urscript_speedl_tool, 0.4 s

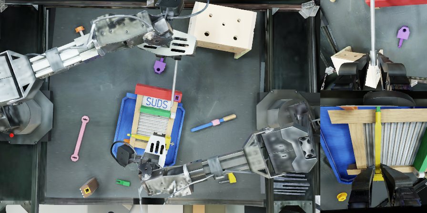R 13 777 -83, 9 92 37, 18 -38 91, 10. L 60 648 182, 37 93 1, -91 36 22, 13. Camera 859, 2 100 5, 100 -2 0

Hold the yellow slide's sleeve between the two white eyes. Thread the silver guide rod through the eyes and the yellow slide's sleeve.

speedl(in_tool([-0.001, -0.001, 0.001, 0.00, 0.00, 0.00]), a=5) # right
rq_move(255) # right
speedl(in_tool([0.019, -0.025, 0.052, -0.03, 0.02, 0.13]), a=5) # left
rq_move(255) # left
